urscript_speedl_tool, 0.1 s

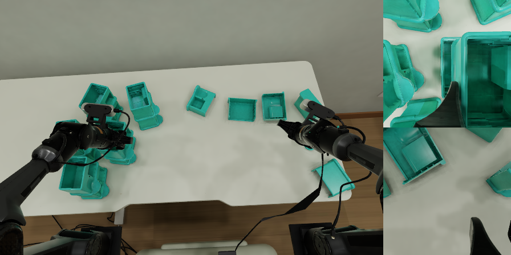R 320 724 289, 17 91 37, 87 5 -50, 29. L -273 681 267, 3 95 33, 99 1 -11, 69. Camera 852, -4 91 40, 100 4 0

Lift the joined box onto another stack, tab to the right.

speedl(in_tool([0.103, 0.060, 0.010, -0.58, -0.22, 1.46]), a=5) # right
rq_move(179) # right
speedl(in_tool([0.000, 0.000, 0.000, 0.00, 0.00, 0.00]), a=5) # left
rq_move(85) # left
